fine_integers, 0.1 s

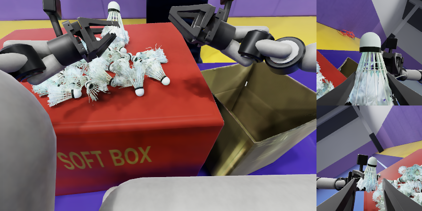R 449 15 639, 21 92 32, 86 -2 -51, 35. L 436 153 612, 48 -85 20, -74 -28 62, 36. Base. Camera 61 59 750, 69 -2 -72, -2 -100 0
44868,1458,63865,-12176,-4957,-10529,3527,43637,15257,61221,14510,-2756,11648,3589,0,0,0

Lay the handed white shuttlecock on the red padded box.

44675,818,63604,-12176,-4957,-10529,3704,43282,18013,60840,16324,-2174,11491,3426,0,0,3
